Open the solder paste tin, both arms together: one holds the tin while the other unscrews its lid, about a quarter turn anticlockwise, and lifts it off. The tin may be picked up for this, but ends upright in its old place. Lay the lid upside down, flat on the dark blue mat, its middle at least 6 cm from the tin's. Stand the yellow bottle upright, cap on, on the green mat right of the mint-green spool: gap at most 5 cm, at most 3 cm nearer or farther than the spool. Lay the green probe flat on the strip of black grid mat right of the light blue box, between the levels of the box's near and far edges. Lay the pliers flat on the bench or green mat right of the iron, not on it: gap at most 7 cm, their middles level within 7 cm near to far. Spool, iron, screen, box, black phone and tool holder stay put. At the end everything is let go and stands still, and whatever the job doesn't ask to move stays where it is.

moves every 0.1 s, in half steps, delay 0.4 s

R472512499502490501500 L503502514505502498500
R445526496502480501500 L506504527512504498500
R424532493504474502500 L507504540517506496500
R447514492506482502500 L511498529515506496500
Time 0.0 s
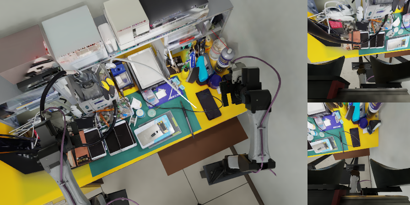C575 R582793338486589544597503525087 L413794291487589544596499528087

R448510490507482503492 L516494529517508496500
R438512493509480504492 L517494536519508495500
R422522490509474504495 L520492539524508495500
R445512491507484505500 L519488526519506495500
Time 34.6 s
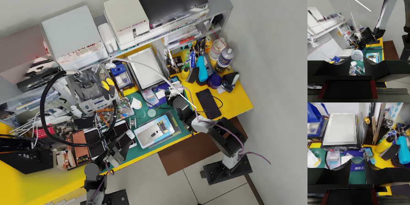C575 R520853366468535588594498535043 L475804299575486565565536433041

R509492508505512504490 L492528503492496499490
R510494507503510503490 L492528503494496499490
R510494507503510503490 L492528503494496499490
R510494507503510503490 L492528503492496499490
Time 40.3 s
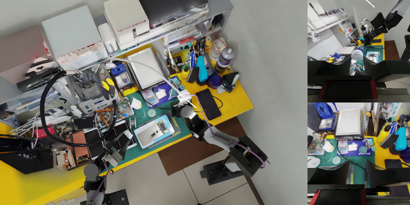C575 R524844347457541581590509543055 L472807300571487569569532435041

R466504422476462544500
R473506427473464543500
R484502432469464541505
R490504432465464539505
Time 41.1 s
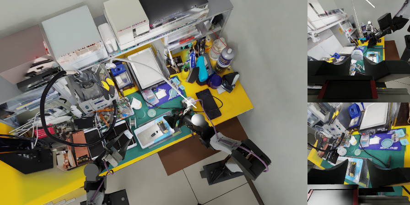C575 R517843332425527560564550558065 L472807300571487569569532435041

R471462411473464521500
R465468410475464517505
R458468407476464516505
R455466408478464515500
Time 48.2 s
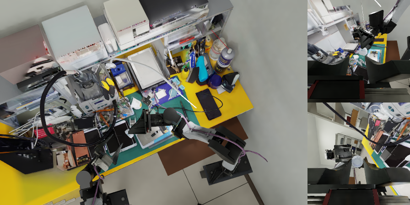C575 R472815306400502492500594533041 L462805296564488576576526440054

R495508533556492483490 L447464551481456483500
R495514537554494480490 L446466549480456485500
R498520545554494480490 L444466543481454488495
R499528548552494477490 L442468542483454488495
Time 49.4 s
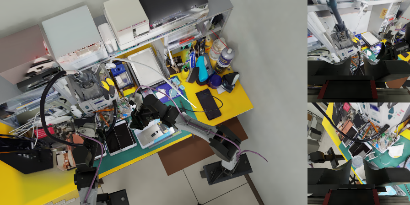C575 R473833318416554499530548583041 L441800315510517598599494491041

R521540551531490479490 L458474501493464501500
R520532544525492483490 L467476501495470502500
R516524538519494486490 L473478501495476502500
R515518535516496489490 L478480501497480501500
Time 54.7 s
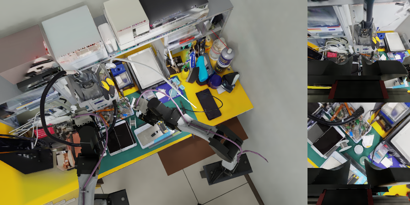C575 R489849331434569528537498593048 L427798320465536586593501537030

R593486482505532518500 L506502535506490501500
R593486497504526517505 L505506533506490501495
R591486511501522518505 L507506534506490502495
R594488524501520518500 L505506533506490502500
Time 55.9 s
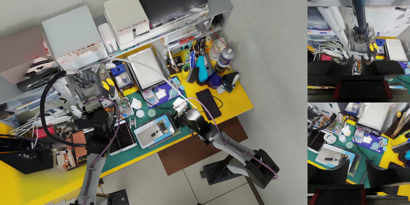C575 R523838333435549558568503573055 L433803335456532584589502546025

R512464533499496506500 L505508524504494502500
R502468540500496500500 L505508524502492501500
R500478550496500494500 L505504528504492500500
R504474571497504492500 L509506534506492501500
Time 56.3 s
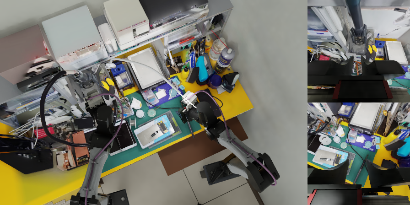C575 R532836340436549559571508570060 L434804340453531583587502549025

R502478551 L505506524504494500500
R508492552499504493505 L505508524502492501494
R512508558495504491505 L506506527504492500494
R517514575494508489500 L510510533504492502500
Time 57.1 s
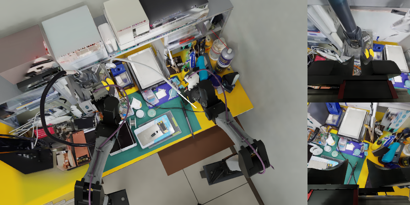C575 R535831360443555561576507565064 L437807349448529580584502554020

R525526548498504490500 L506522527
R520520535497502492500 L502524525
R517514531499502493500 L501522527
R516512529 L500526524
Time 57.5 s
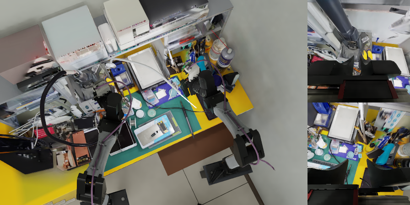C575 R538834370448559562578505562064 L438810353446528579583502556020

R514514523500502496500 L498528519
R512512518 L497522516
R510508517500500496500 L497518516
R509504515 L495516515
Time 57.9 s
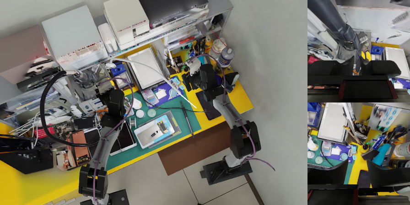C575 R542838377451562562580503560064 L439814358445528579582502557020

R507504514 L496516514
R508508512499500497500 L494516513
R507508509 L494514513
R505506504 L496510509
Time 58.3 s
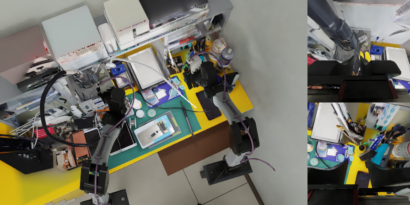C575 R543840380453563562581502559064 L439817360445528579582502557020

L495506507
L496502505
L496502505
L496502505
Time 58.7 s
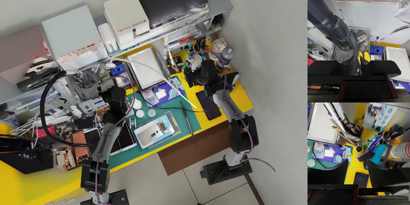C575 R545841382454563562581501559064 L440819361445528578582502557020

L494504504
L494504504
L497506503
L497506503
L497506503
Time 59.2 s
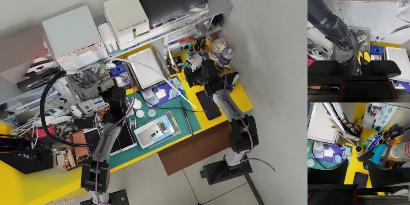C575 R545841382454564562581501559064 L440819362445528579582502557020

L497504503
L497504501
hold
hold
hold
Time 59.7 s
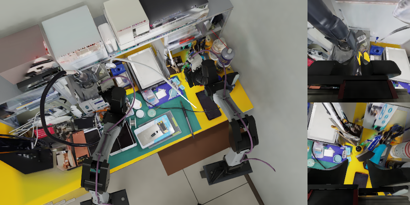C575 R545841382454564562581501559064 L440819362445528579582502557020

L496504505502498501500
L493508510
L491514511500496500500
L486514511
L485508513500494500500
L485504513
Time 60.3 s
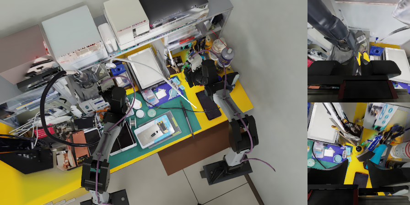C575 R545841382454564562581501559064 L440819363445527579582501557020

L487504510
L489508506
L489512504
L491516505
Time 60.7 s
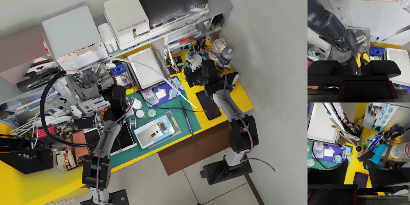C575 R545841382454564562581501559064 L439822365444527578582502558020

L490518502500496500500
L488522502
L489524500
L490526498
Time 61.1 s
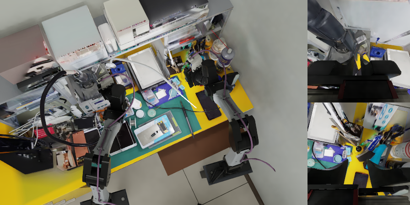C575 R545841382454564562581501559064 L438823366443527578581501558020

L491528496
L492532494
L491538492493496501500
L490544489493496501500
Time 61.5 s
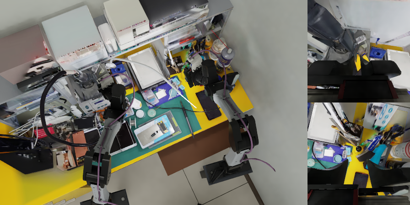C575 R545841382454564562581501559064 L438824367443526578581500559020

L490546487493496501500
L491542485493498501500
L491546485491498500500
L491548485491498500500
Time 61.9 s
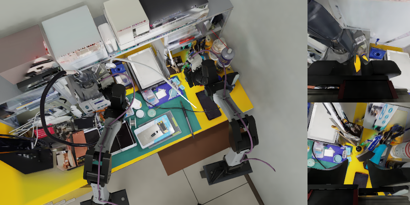C575 R545841382454564562581501559064 L438825368443525578581499559020

L491550485493498501500
L493554486491498500500
L494558484488500502500
L494562484488500502500
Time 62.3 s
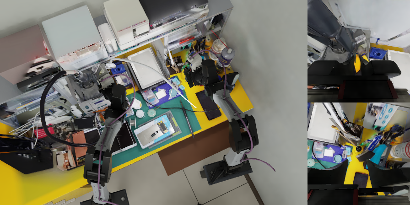C575 R545841382454564562581501559064 L438827368443525578580499559020

L496564485487500501500
L496570485486500503500
L500500500500500500500
hold
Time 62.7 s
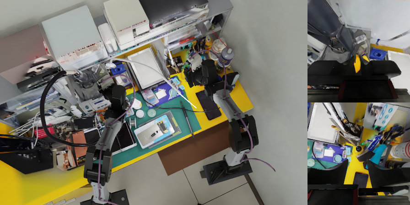C575 R545841382454564562581501559064 L438827369442523578580497560020

hold
hold
L500502500498500499481
L500502500500500500481
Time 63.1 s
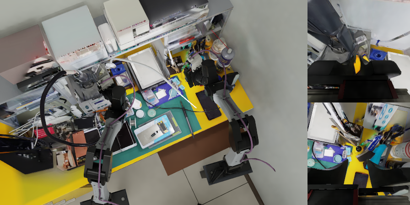C575 R545841382454564562581501559064 L437827369441521578579496561020

L502508496497502501491
L502510496
L503510497
L503510497
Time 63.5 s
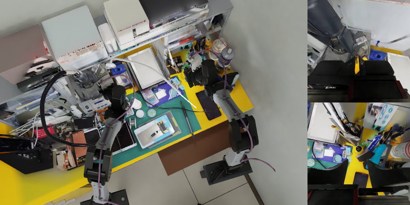C575 R545841382454564562581501559064 L437826369441521578579496561006

R494520513 L503480493
R489540526 L506452487
R484550532 L523438468498504499499
R483548530 L539424450502506496499
R483526523 L542422453506506496499
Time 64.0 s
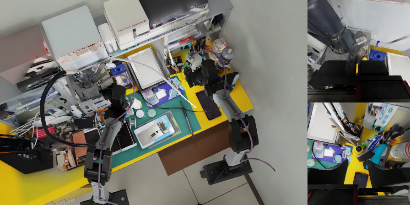C575 R545842382454564562581501559064 L437827369441521578579496561002

R481514522 L550438445506506496499
R481512524 L550466435501504498499
R480516526 L557486424496506498499
R484516517 L542490440
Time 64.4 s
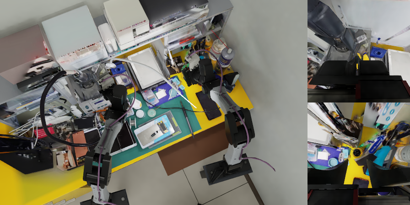C575 R544850387454565561581502559064 L440822365442526577580500560002

R484510511 L540490439499502497499
R483504508 L542496433496502498499
R483500510 L555500424494504498499
R484502506 L541496441
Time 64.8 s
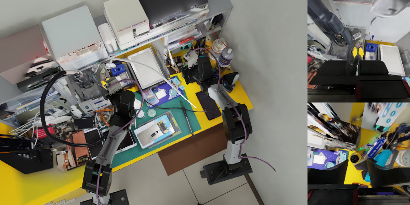C575 R542853391454565561581502559064 L450817358447527580583500555002

R485502504 L537500444500500496499
R488500503 L540510439499500497499
R488498503 L554518432497502497499
R488496503 L539510445
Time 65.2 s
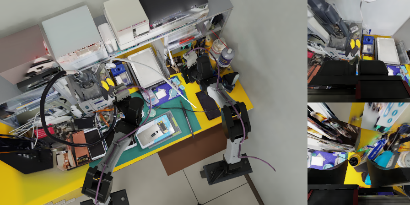C575 R542855392454565561581502559064 L459817349450530581586502552002

R488496502 L537512451502498496499
R487498501 L538516447502498496499
R487498501 L552524440499500497499
R488498502 L536520452
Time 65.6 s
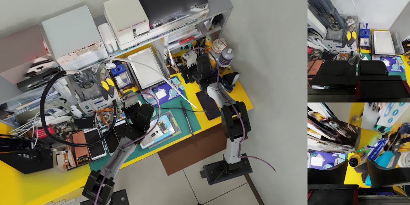C575 R542855392454565561581502559064 L468820342453534582587503549002

R488498502 L537524460502496496499
R488498502 L542532459499496497499
R488498502 L558542458
R488498502 L547530472
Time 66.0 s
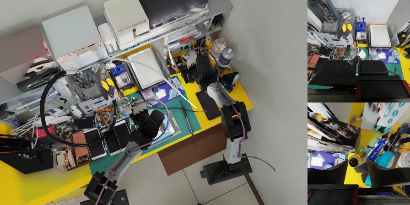C575 R541855392454564561581502559064 L478822335456536582589503546002

R491500500 L550522480504494495499
R496500500 L554520480504494495499
L569528476505496493499
L552524481507496494499
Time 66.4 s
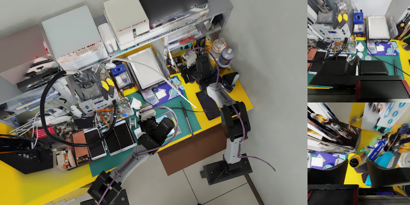C575 R541855392454564561581502559064 L486828328457539582589505545002

L551524487507492494499
L557522490506490496499
L572532490507492494499
L556526492509494493499
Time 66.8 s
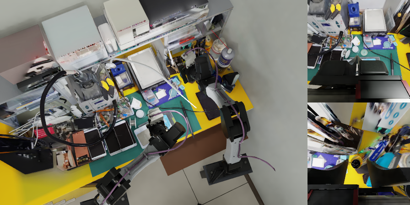C575 R540855392454564562581501559064 L496834324458541581590505544002

L554526495509492493499
L557524499509490495499
L565530502509490495499
L555530500509492495499
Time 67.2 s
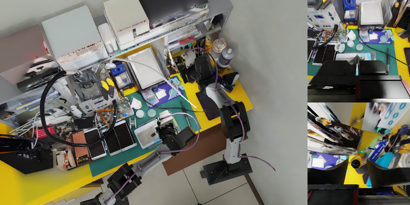C575 R540855392454564562581501559064 L506839322456543579589506546002

L543524501509492495499
L535514504511492496499
L533512504511494496499
L529514504508496497499
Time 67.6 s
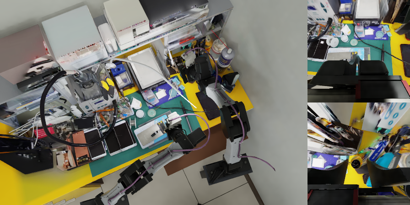C575 R540855392454564562581501559064 L515844321454543577587506549002

L523512501506496501499
L517510501506498502499
L518512499506498501499
L516512498
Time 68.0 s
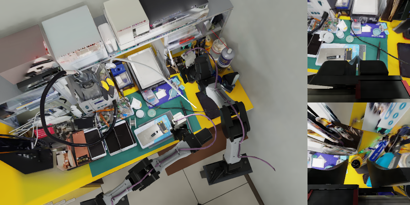C575 R540855392454564562581501559064 L521848322452544576585503552002

L516512498
L512510498
L507506499
L503504497
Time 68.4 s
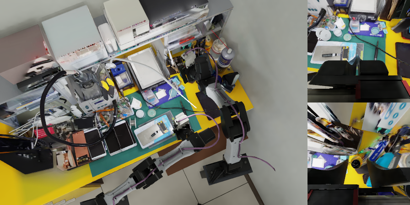C575 R540855392454564562581501559064 L524849322451544576584502554002

L502502496502500505499
L500504496502500505499
L501504498
L501506498502502505499
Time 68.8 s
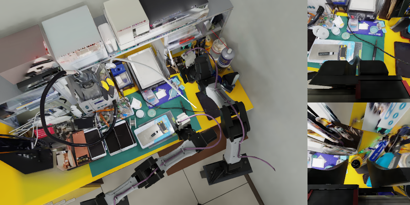C575 R540855392454564562581501559064 L526850322451544576584500554002

L502506496502502505499
L500504496502502505499
L500506496502502505499
L500506496501502507499
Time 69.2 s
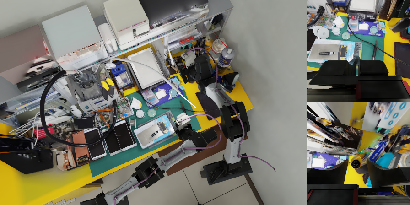C575 R540855392454564562581501559064 L526850322451544575584500555002

L500506496501502507499
L500506496502502505499
L502504496502502505499
L500504496501502507499
L500504496502502505499
L502504496502502505499
L500506496501502507499
L500506496501502507499
L500506496502502505499
L499504497502502505499
L500504496501502507499
L498504495501502507499
L502504496502502505499
L500504496502502505499
L500504496502502505499
L502520496502502505499
L504536495501504507499
L504552495501504507499
L498566490499504513499
L491568490498504514499
L491564490498504514499
L489552491498504514499
L490544489498504514499
L488534488498504514499
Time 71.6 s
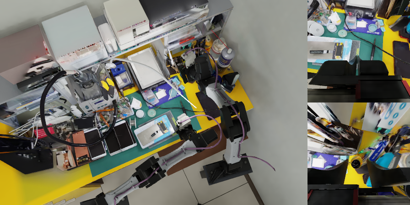C575 R540855392454564562581501559064 L528855323453544576584496554002

L488526488498504514499
R500500500498500499460 L489522491498502514514
R500500500498500499460 L489520491499502513510
R500500500500500500460 L492518492500502511507
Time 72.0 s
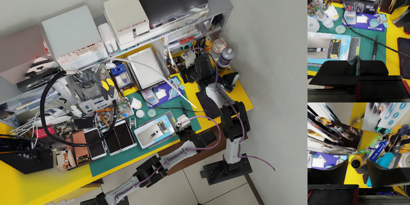C575 R540855392454564562581501559064 L528861323453544577584497554002

R502500501501502498464 L492514492500502511500
R502500501500502500464 L492514492500502511500
R502500501500500500464 L492514492500502509500
R502476496 L494478489500502511500
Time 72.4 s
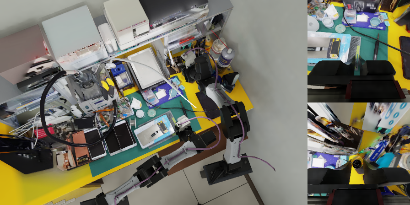C575 R540855392454564562581501559036 L528862323452543577584498554012

R503452493 L494444484500502511500
R504428491 L501412487
R503404493 L506396492507502499500
R499400497512502503490 L479408504508506497509
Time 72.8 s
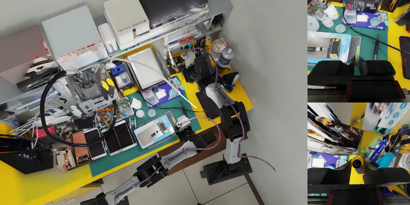C575 R540855392454564562581501559036 L527862322452543576584499554012

R496394500520502504490 L452420514511508496509
R495398496523500503490 L420426513507510503506
R496418494516500503490 L422440509503508512500
R493446475515500500490 L413452510498508519510
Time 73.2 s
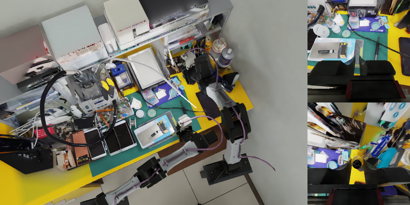C575 R541854388456569557581504559036 L526853321451543576585504553014

R490464458514502497490 L413460510500510520510
R484468447517502496490 L402458510498512519505
R487456464518502499490 L415456504498510519500
R487450470518506499490 L416458503496510518510
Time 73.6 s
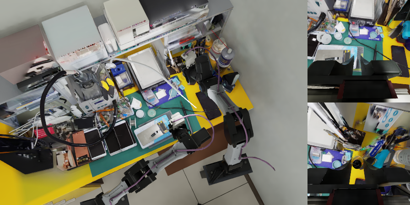C575 R540845387455565561581500559036 L520844324456542580586495550023

R483450469518508499490 L416466503495512515510
R473452458516508498490 L404468504495512515506
R480454470515508500490 L421472501494510515500
R479452478518510499490 L422474499493512517510
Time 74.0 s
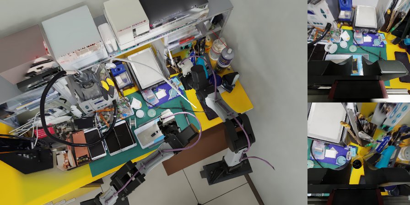C575 R537847379456565563580495560036 L509839327459538583588495547032

R478452480520512498490 L423476501494514513510
R469452471521512496490 L410474502494514513506
R479452482518512499490 L428478499494512513500
R486456496522512501490 L433480499494514513510
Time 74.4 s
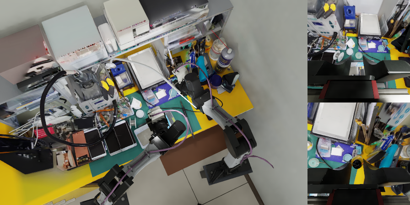C575 R532846372459563566580490560036 L497834330461536585590495544041

R489460506524512504490 L429484502495516511510
R483468504525510502490 L415480504496516509505
R488472502517508501490 L435480500496514509500
R488486493509504504490 L442482499496516509510
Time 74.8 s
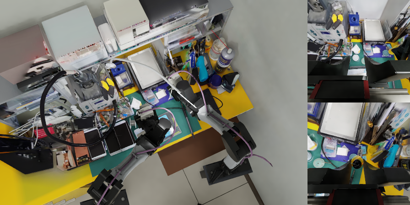C575 R526845367462561570580483558036 L485830333463534586591497541051

R485496485503502508490 L437484503497518507510
R474506474498498510490 L421480505497518507506
R478500480498498510490 L441482500498516506500
R475498476495500511490 L449484502499518506509
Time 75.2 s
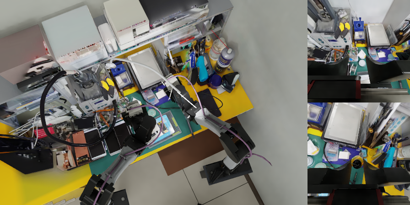C575 R522843366463553576581479554036 L474826336465533588593498538060

R475498472493500510490 L450490504500518504509
R474498469491498511490 L444492504498516506505
R482498472492500509490 L454490502498516504500
R484496476492500509490 L473500506500514504500
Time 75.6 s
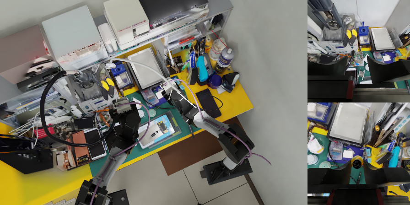C575 R519846362461553575581481555036 L462822339468532589594499534069

R484494476492498508490 L487510510501512503500
R485490478492498508490 L492520508497510503500
R487488484495498507490 L493532506494508504500
R487486485497498507490 L493534506494506504500
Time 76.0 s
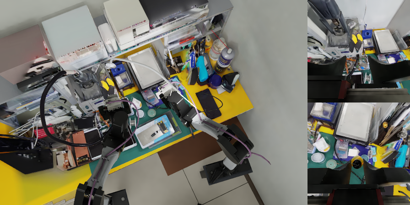C575 R515847358458555573581486557036 L452820342470531590595500531076

R487484485497498507490 L495530507495506502500
R489484486497498507490 L492528508495506502500
R489484486497500507490 L492526508497506503500
R490484489497500507490 L495522507497504503500
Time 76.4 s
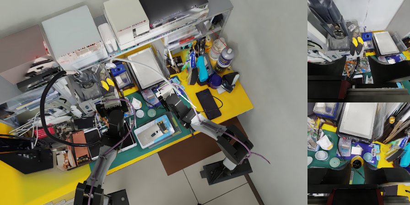C575 R513849355458557570581489557036 L450819344473530592596499529076

R492482492498498506490 L499518502497504503500
R495482496499498506490 L500514500
R494480498499498506490 L499510497
R496480498501498507490 L499508497
